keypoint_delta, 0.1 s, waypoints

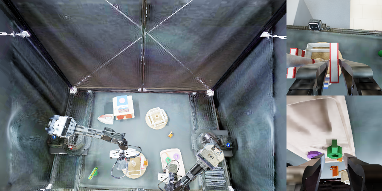R 195 1203 39, 9 77 63, -99 -1 15, 30. L -95 1093 72, 4 86 -51, -100 1 -7, 18. Camera 1256, 2 90 44, 100 -2 0

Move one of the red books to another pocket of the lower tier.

R500499499495501503504501500 L498513500518500502483500499
